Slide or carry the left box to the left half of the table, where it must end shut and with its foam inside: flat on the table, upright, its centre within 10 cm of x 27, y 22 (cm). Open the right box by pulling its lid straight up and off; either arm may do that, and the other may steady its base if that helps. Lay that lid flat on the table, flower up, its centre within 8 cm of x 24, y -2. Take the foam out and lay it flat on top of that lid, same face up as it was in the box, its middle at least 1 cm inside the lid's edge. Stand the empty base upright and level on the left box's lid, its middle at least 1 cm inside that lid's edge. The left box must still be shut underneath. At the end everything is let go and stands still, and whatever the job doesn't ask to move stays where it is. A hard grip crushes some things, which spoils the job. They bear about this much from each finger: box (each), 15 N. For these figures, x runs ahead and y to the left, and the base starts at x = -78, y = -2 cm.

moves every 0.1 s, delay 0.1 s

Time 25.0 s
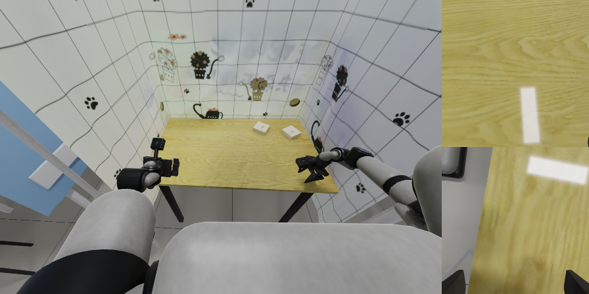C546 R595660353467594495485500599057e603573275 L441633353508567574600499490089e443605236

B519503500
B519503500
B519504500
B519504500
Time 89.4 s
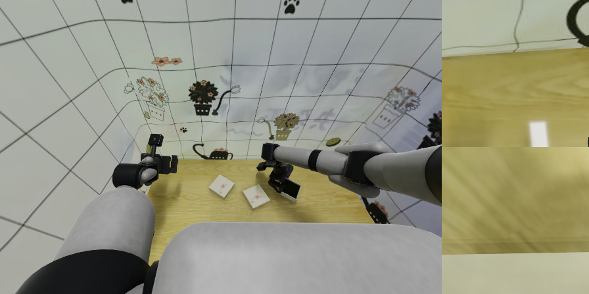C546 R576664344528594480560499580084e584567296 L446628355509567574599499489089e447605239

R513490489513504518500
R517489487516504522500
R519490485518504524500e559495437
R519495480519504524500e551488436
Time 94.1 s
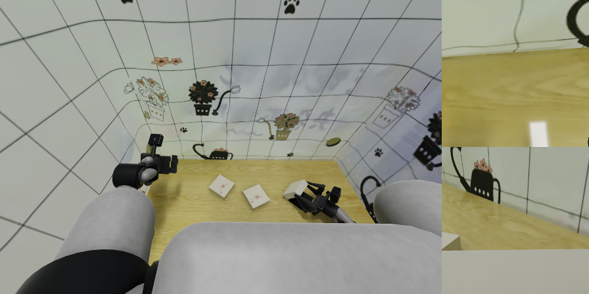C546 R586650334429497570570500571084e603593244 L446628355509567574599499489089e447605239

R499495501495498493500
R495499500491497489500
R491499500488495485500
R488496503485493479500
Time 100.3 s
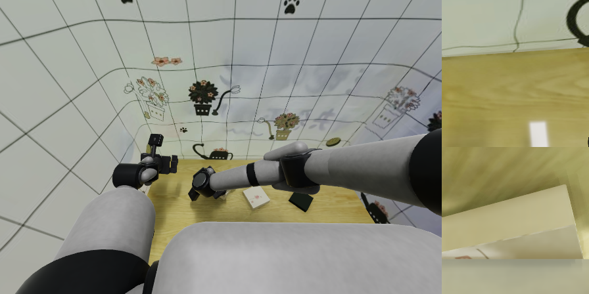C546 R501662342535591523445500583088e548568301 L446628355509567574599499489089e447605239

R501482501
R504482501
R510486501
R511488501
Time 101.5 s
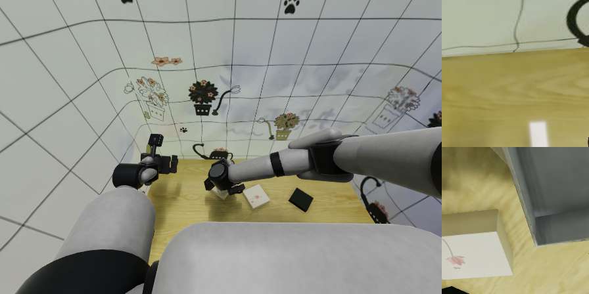C546 R524652339540591510477500597088e565561303 L446628355509567574599499489089e447605239

R572510491500529499500
R572510491500529499500
R572511490500528499500
R572511488499528499500
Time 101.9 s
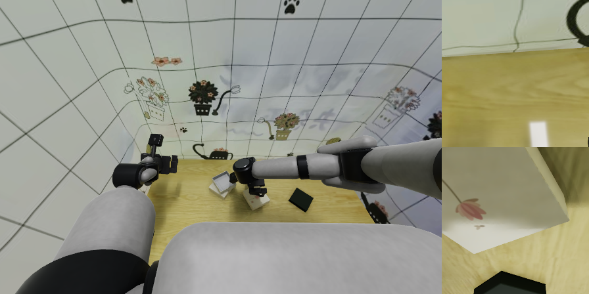C546 R550654336540592495516499599088e580564298 L446628355509567574599499489089e447605239

R572511487499528499500
R571510488499528499500
R564509488499525499500
R557509488499522498500
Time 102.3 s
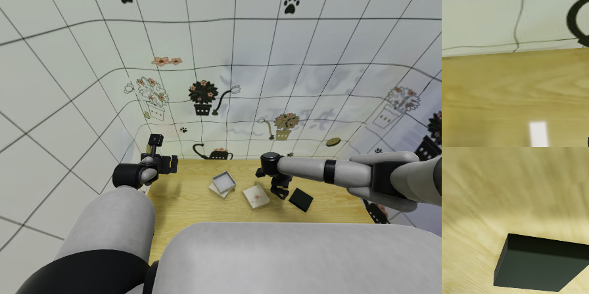C546 R576657333534592480551500586088e593567290 L446628355509567574599499489089e447605239

R540507490499516499500
R529506492499511499500
R516504494499506499500
R509502496500503499500
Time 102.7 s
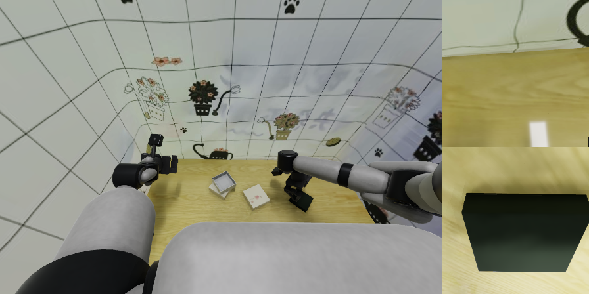C546 R590659331530592473567500575088e598568286 L446628355509567574599499489089e447605239

R503501498
R504501498
R503501498
R503501499
R503501499
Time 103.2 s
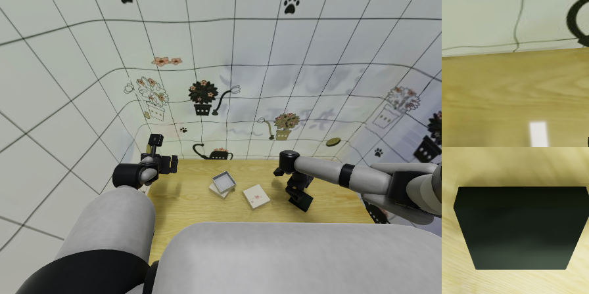C546 R591659330530591473568500574088e599568285 L446628355509567574599499489089e447605239

R502501500
R502501499
hold
hold
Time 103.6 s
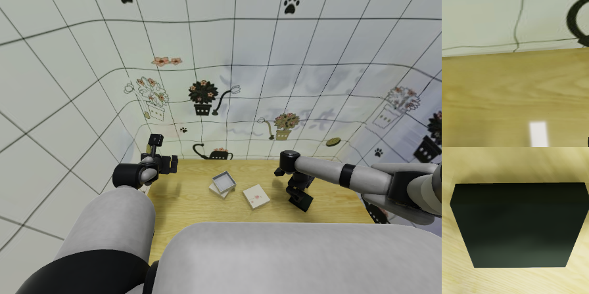C546 R591659330530591473568500573088e599568285 L446628355509567574599499489089e447605239

hold
hold
R499504502498499501500
R499506504496499503500
R500506505496499503500
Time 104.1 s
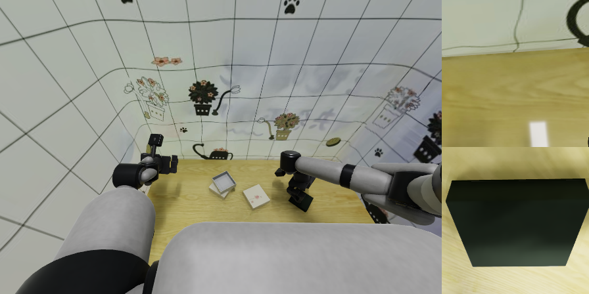C546 R593660329530591471569500573088e599568285 L446628355509567574599499489089e447605239

R494505507496499505500
R493506506496499505500
R496506505496499504500
R495506505497499504500
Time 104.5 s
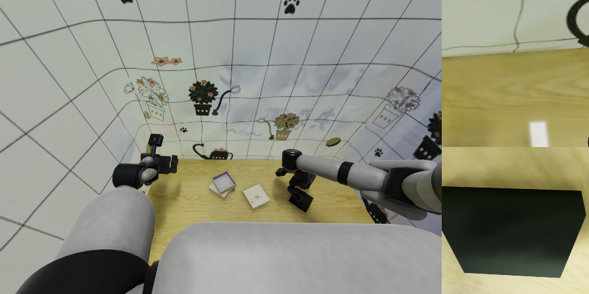C546 R594662331527590467568507573088e597568287 L446628355509567574599499489089e447605239

R495507504498499503500
R495507503498499503500
R495508501
R495508501
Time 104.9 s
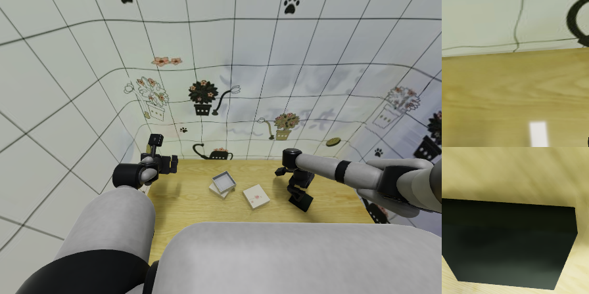C546 R594664332525590465567510573088e596569288 L446628355509567574599499489089e447605239

R495509500
R493507498
R492504497
R494503497
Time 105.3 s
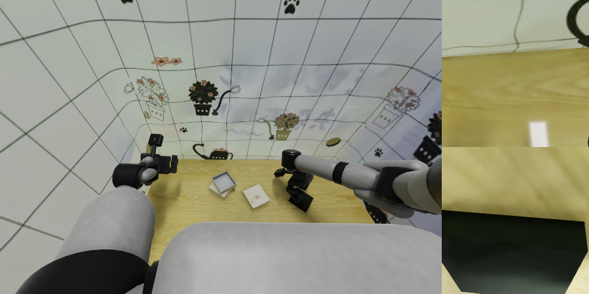C546 R592666332523590464568512573088e595570288 L446628355509567574599499489089e447605239

R495505498
R497507497501500499500
R498506498
R496506499502499498500
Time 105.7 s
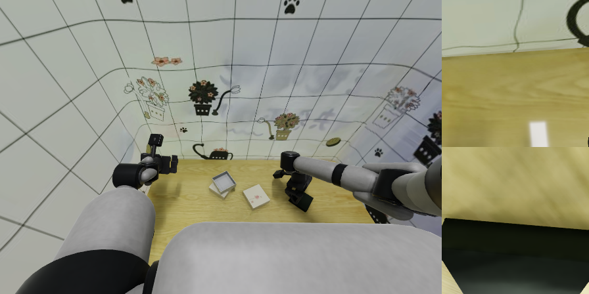C546 R592667330524590464568511573088e595571287 L446628355509567574599499489089e447605239

R496506502505498497500
R494507501506497496500
R495507498506498495500e498508497
R498505499504499496478
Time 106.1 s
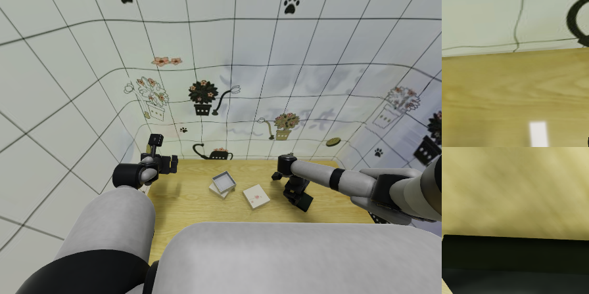C546 R591669330529591471567502574088e595573286 L446628355509567574599499489089e447605239

R496502500501499499478
R496501502500499500487
R496501502
R496502501
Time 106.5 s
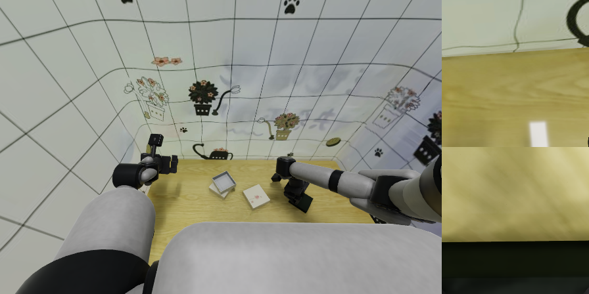C546 R591670330531591473567500575069e594574286 L446628355509567574599499489089e447605239

R497501501
R498501501
hold
hold
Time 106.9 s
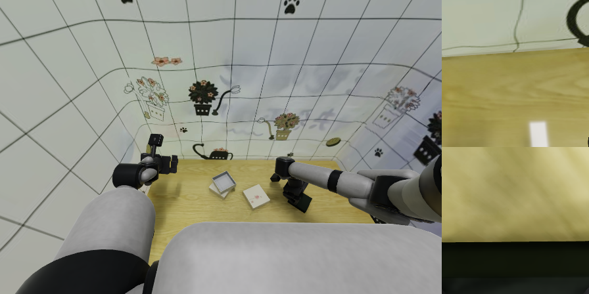C546 R590670330531591473566500575069e594574286 L446628355509567574599499489089e447605239

hold
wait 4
R499495500
R499488499501500501500
R498488500504500506500
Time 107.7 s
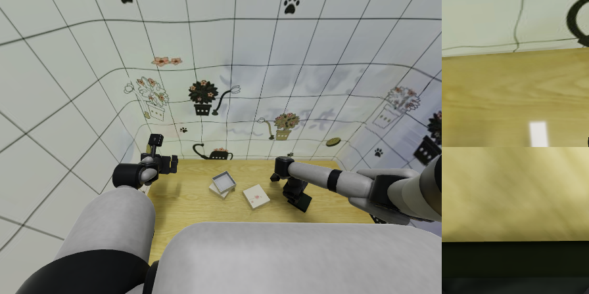C546 R589668330532591474565499576069e595574285 L446628355509567574599499489089e447605239

R503492498507501509500
R506493495513501515500
R502494490516500520500
R505493486518500523500
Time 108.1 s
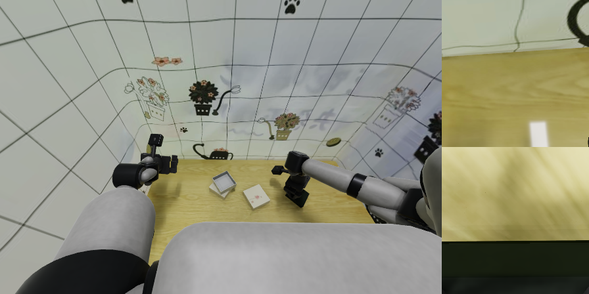C546 R586661334513599490566499575069e605574274 L446628355509567574599499489089e447605239

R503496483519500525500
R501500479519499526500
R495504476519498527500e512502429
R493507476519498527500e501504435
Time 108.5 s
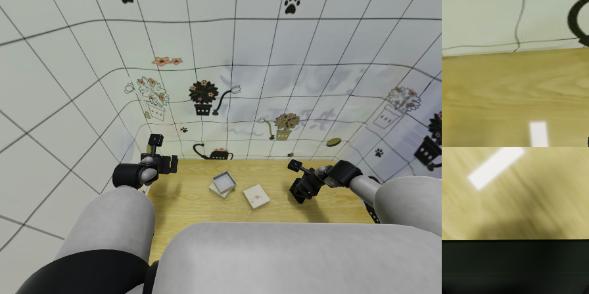C546 R587655334477594524567498575069e615579246 L446628355509567574599499489089e447605239

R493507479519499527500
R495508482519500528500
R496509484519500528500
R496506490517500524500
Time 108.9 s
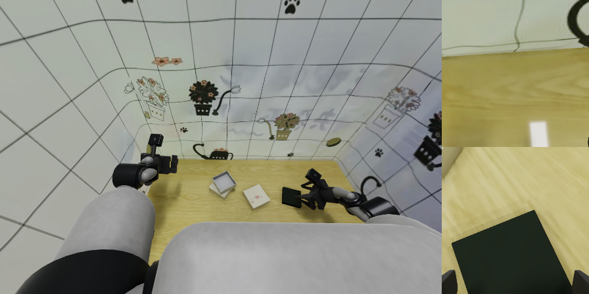C546 R586655330445568549565498576066e611583226 L446628355509567574599499489089e447605239

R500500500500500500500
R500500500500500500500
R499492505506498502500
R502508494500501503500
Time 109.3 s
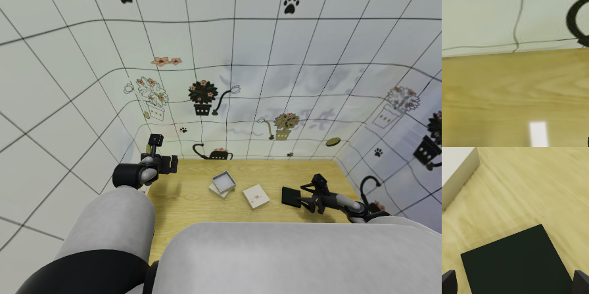C546 R585655329438557554565498576066e608586223 L446628355509567574599499489089e447605239

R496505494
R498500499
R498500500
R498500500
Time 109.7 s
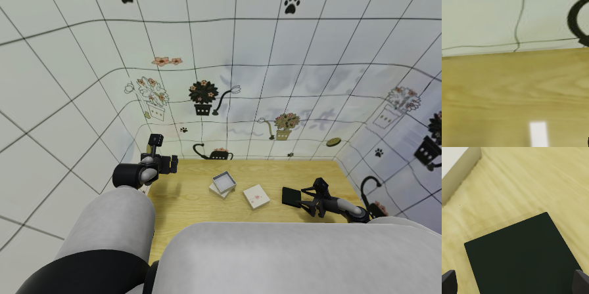C546 R586657327438556554565500576066e607587222 L446628355509567574599499489089e447605239

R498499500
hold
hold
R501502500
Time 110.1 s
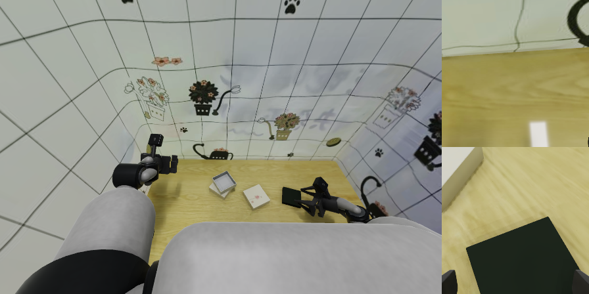C546 R585656328437556554565500576066e607587222 L446628355509567574599499489089e447605239

hold
R499503500498499496523
R498503500496497492523
R497502502493495485514
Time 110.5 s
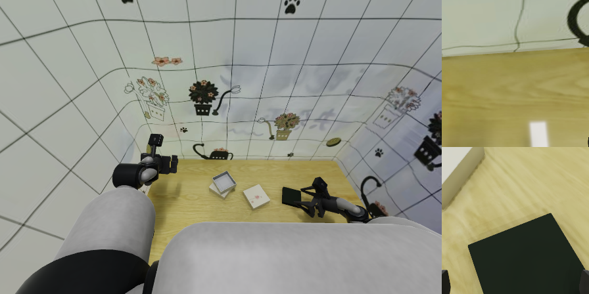C546 R584657327438559552564501576081e608586223 L446628355509567574599499489089e447605239

R501503504490495479500
R499501507490493477500
R499501507490493476500
R499501506490493476500
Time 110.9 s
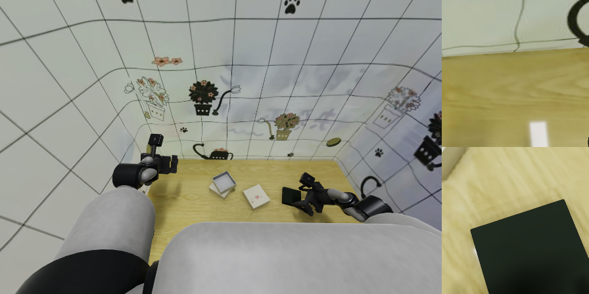C546 R583659327453581536558498581088e614580230 L446628355509567574599499489089e447605239

R501498509491492476500
R503496513491492476500
R503493515492493477500
R500492517492494478500
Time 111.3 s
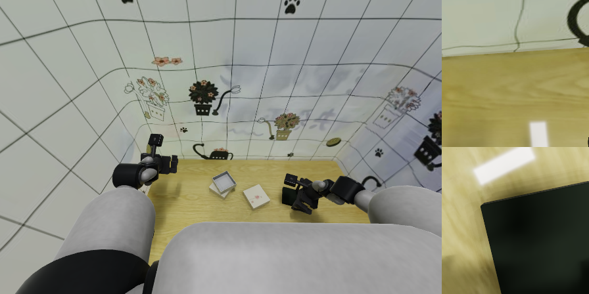C546 R583661326480597514547496588088e618574246 L446628355509567574599499489089e447605239

R500495516492494478500
R497495516492493478500
R498494518492493478500
R497493518492494480500
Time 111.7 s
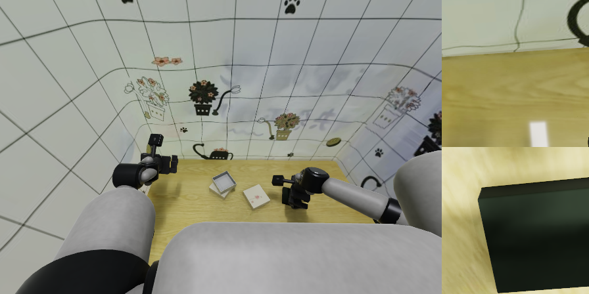C546 R583662326512599496537499593088e612573263 L446628355509567574599499489089e447605239

R497493518493494481500
R496494515495495486500
R495496512497497490500
R498498509500498495500
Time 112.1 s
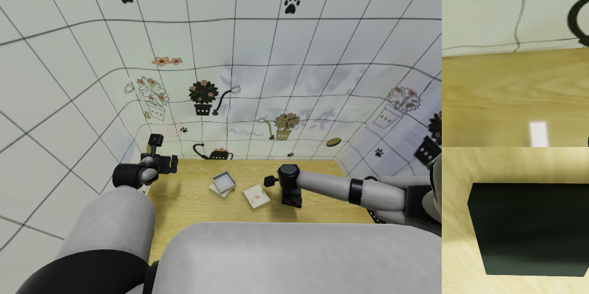C546 R582661329535593486531503595088e603570279 L446628355509567574599499489089e447605239

R499499505
R501500503
R500500503
R500500503
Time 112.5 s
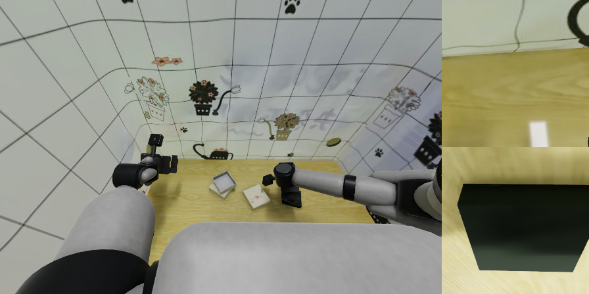C546 R582660331537592486530502595088e601569282 L446628355509567574599499489089e447605239

R501501502
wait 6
R499503503498500500500
R498504505496500500500
R498505504496500500500
R495503505496500501500
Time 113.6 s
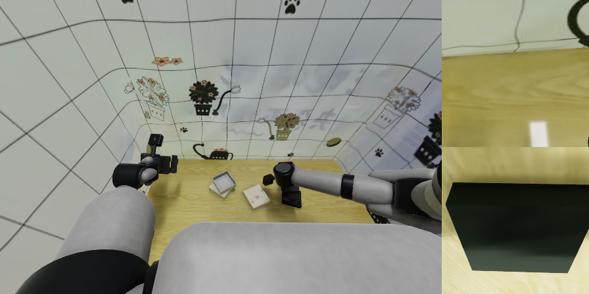C546 R582661332538591485530503595088e600569283 L446628355509567574599499489089e447605239

R496505504494500501500
R497504503495501501500
R496505502496501501500e492497510
R496507501495500502500e491497510
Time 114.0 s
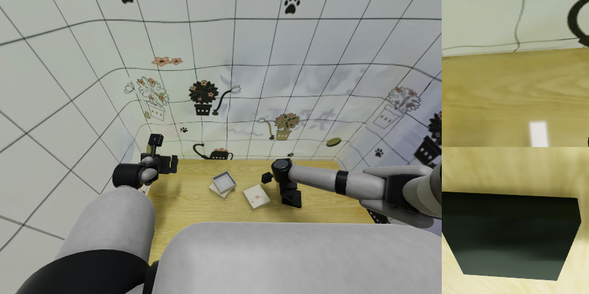C546 R582662334538591480530508595088e597570285 L446628355509567574599499489089e447605239

R498505503
R498505502
R499508501
R499508500
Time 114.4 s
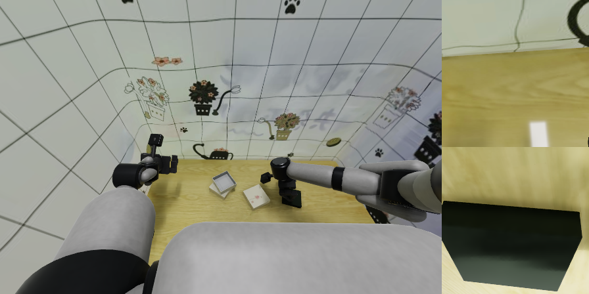C546 R581663335537590478530511595088e596569287 L446628355509567574599499489089e447605239

R498508496
R497508495
R498507494
R497506492e498500502
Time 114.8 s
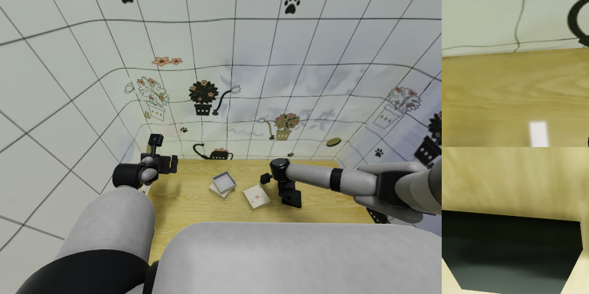C546 R581665334537590478530511595088e595570287 L446628355509567574599499489089e447605239

R498504493e498498502
R499505496
R501506501501501499500
R500506500
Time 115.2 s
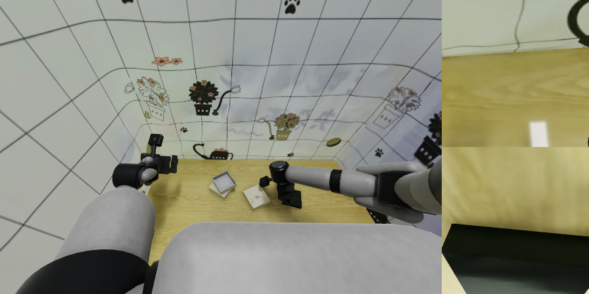C546 R580667332536590478529512595088e595570287 L446628355509567574599499489089e447605239

R499506498503500499500
R500507497506500498500
R500508496507499498500
R500508495507499498500
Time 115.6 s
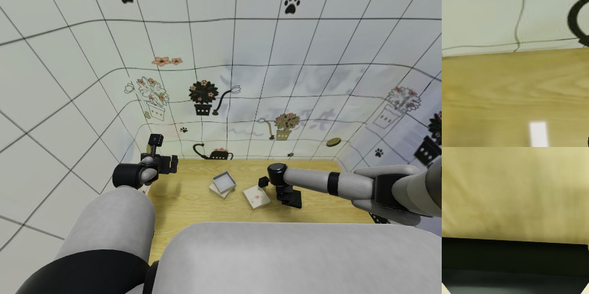C546 R579668333538591484528505596088e594572286 L446628355509567574599499489089e447605239

R503505495504500498479
R504503496500501499479
R503501498500501499488
R503502498
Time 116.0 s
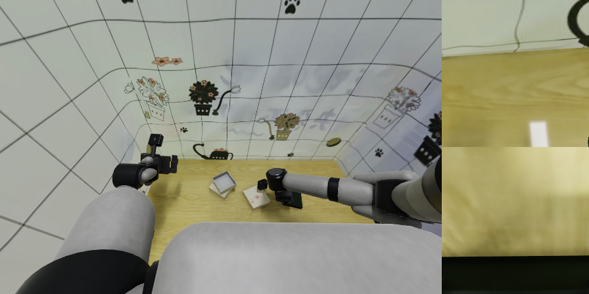C546 R578670332539591489527500596069e595574284 L446628355509567574599499489089e447605239

R503502498
R502502499
R502501499
hold
R501502499
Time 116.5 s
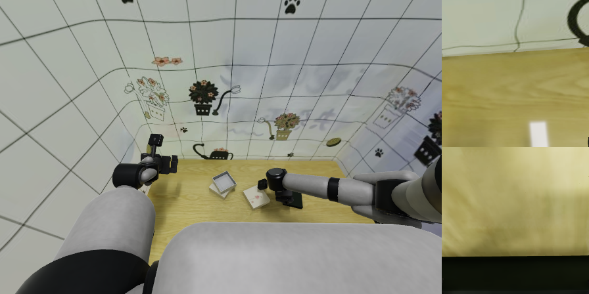C546 R579670332539591489528500596069e595574284 L446628355509567574599499489089e447605239

R501502499
hold
R501495500
R501490499
R501489500501502504500
R500492501502503508500
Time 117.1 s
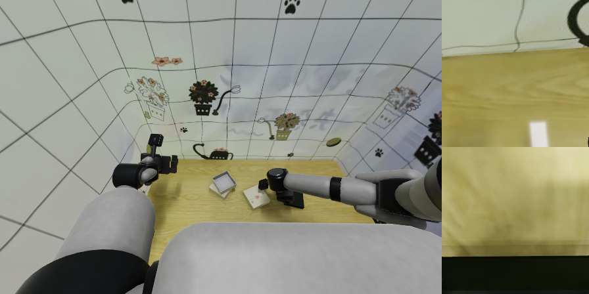C546 R579667332539591490528499596069e597572283 L446628355509567574599499489089e447605239

R503493499503504513500
R503495494504504518500
R504494493505504519500
R506495492505504519500
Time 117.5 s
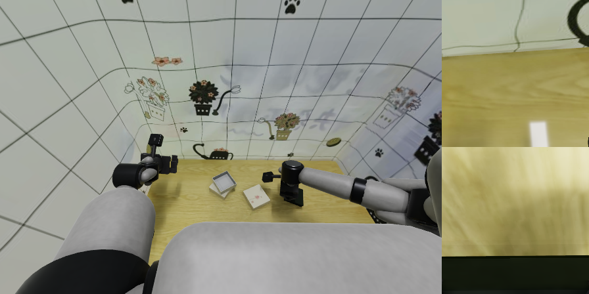C546 R579662333519598495534498594069e606571275 L446628355509567574599499489089e447605239

R504496490505504520500
R504496491506504519500
R503498490507503519500
R501499490507503519500
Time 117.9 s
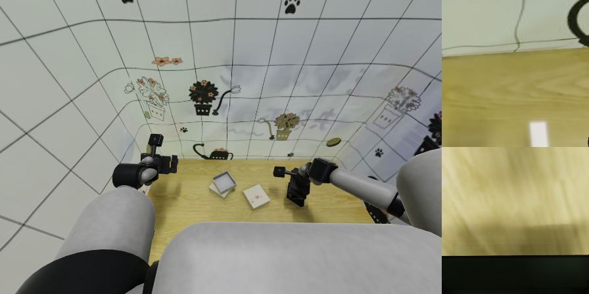C546 R581658333491599506541498591069e616569261 L446628355509567574599499489089e447605239

R503499489507504519500
R503499490507504519500
R504499491508504519500
R504499492508504519500
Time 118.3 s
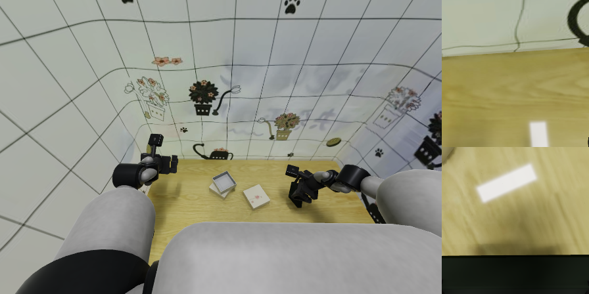C546 R581655332465591520546499589069e622563252 L446628355509567574599499489089e447605239

R508502491508504518500
R507501493509504518500
R506501494510504518500
R506501496510504517500
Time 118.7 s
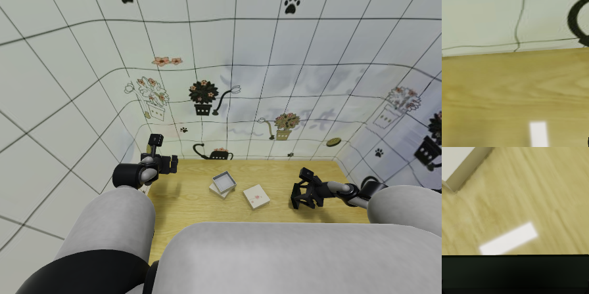C546 R582654329443575533550500587069e624558249 L446628355509567574599499489089e447605239

R505501497511505518500
R503501497511505519500
R499502496509504518500
R499502497508503516500
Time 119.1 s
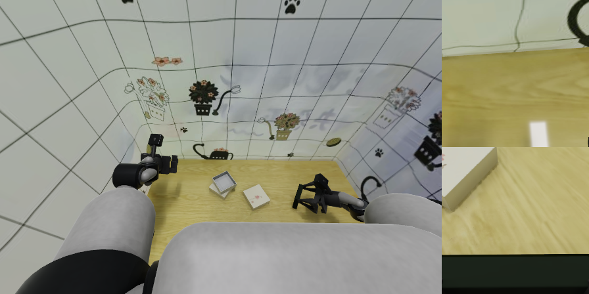C546 R585654328431555547555499583069e622564244 L446628355509567574599499489089e447605239

R499500500506502510500
R500501501504501505500
R499501501502500503500
R500504501
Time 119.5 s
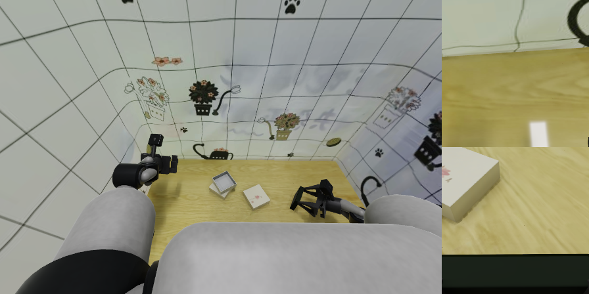C546 R585655327426543552557500582069e619572240 L446628355509567574599499489089e447605239

R498502501
R498500501
R499499502
R498499502
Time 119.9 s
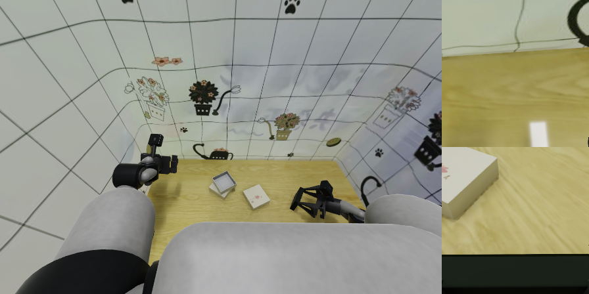C546 R585656327426543552558501582069e618574240 L446628355509567574599499489089e447605239

R499499501
hold
hold
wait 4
R500501501500500500521
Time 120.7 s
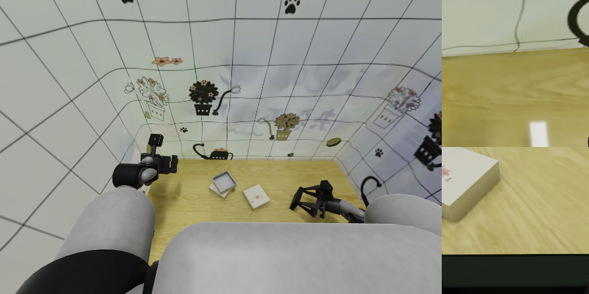C546 R585656327426542552557501582069e618574240 L446628355509567574599499489089e447605239

R500501500500500500521
R500501500500500500513
hold
hold
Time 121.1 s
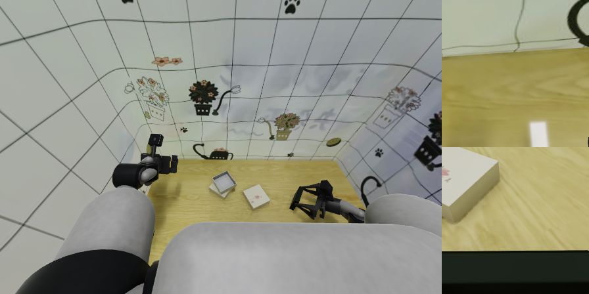C546 R585656327426542552557501582088e618574240 L446628355509567574599499489089e447605239

hold
hold
R500502500497500495500
R500503500494500491500
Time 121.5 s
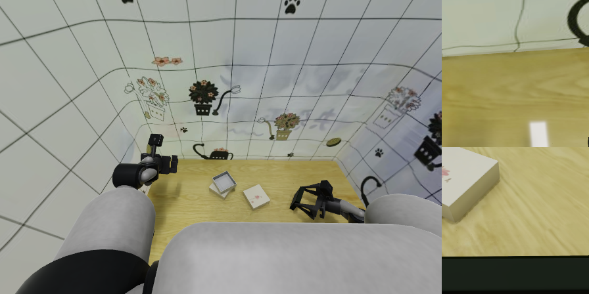C546 R585656327426543552557501582088e619573241 L446628355509567574599499489089e447605239

R500503500491500485500
R502505499488500482500
R501503500488499481500
R504502501488500481500
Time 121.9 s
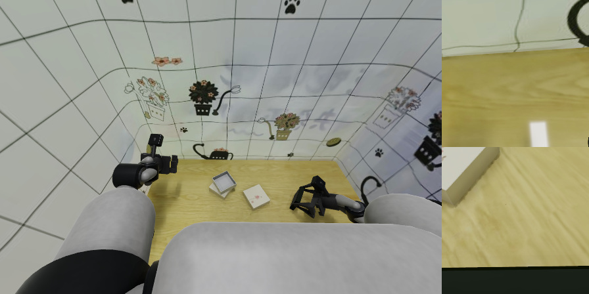C546 R584657327436563544558501582088e623563245 L446628355509567574599499489089e447605239

R502502501489500481500
R502503500489500481500
R502502501489500481500
R501501502489500482500
